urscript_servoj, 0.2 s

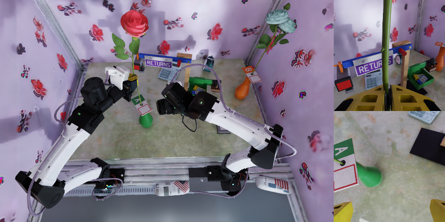R joints 58 80 85 -56 19 37, 243 -32 274, 59 32 -74, 30 -94 -17, 78. L joints -32 57 63 -12 8 3, 294 106 394, 78 -62 -11, -62 -78 -4, 4. Camera -188 -22 942, 51 1 -86, -2 -100 -2
servoj([1.0041, 1.3953, 1.4792, -0.9716, 0.3268, 0.6372]) # right
rq_move(41) # right
servoj([-0.5510, 0.9924, 1.0982, -0.2117, 0.1398, 0.0470]) # left
rq_move(244) # left

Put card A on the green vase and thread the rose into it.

servoj([0.9295, 1.2745, 1.3913, -0.9685, 0.3059, 0.6026]) # right
servoj([-0.5556, 0.9636, 0.9772, -0.1105, 0.1350, 0.0471]) # left
rq_move(255) # left
